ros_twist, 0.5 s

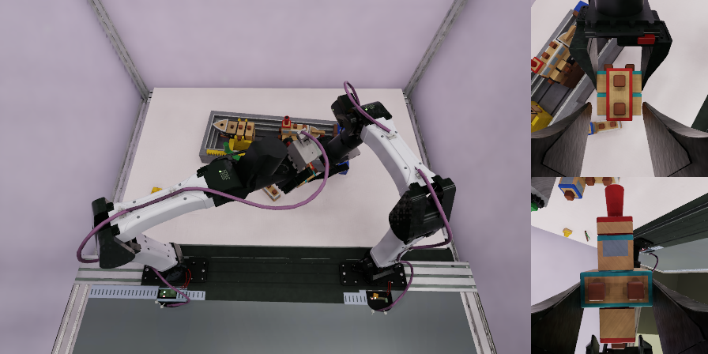R 254 -95 212, -7 51 -86, -84 -49 -22, 63. L 217 -59 284, 54 -71 -45, -84 -50 -22, 53. Camera -168 6 935, 48 2 -88, 2 -100 -2

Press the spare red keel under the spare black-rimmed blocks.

right_twist: {linear: {x: 0.000, y: 0.000, z: 0.000}, angular: {x: 0.00, y: 0.00, z: 0.00}}
right_gripper: {position: 0.022}
left_twist: {linear: {x: 0.015, y: -0.020, z: -0.033}, angular: {x: 0.00, y: -0.01, z: -0.01}}
left_gripper: {position: 0.054}
